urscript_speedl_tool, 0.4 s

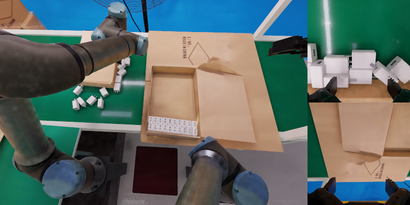R 367 351 287, 0 87 49, -100 -2 5, 88. L -214 733 582, -18 98 1, -5 0 -100, 88. Camera 778, -2 93 37, 100 2 0

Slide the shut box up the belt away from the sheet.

speedl(in_tool([0.000, 0.000, 0.000, 0.00, 0.00, 0.00]), a=5) # right
rq_move(0) # right
speedl(in_tool([-0.146, 0.006, 0.027, 0.01, 0.00, 0.02]), a=5) # left
rq_move(0) # left
